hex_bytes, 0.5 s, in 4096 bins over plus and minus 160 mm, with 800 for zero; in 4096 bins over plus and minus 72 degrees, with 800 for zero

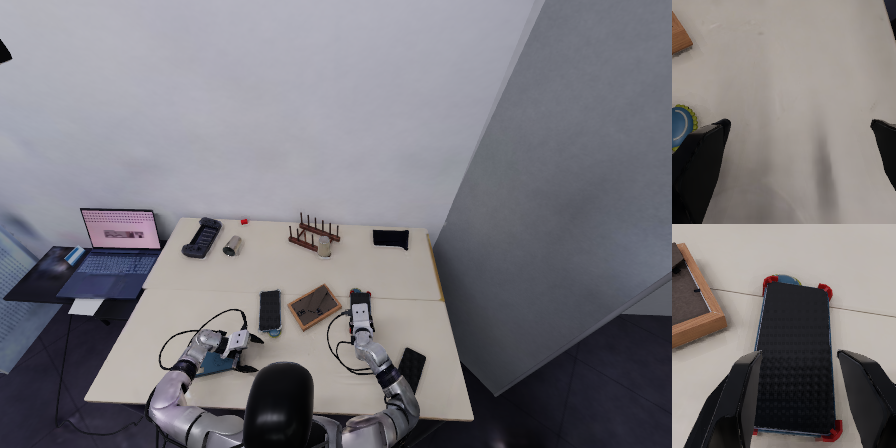R 108 947 491, 3 51 86, 99 -14 5, 45. L -227 958 355, 81 59 -3, -2 -3 -100, 82. Camera 1036, 2 71 70, 100 -2 0

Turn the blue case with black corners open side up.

79E76571E7EC8CA6A375E5E38095C386469478E000
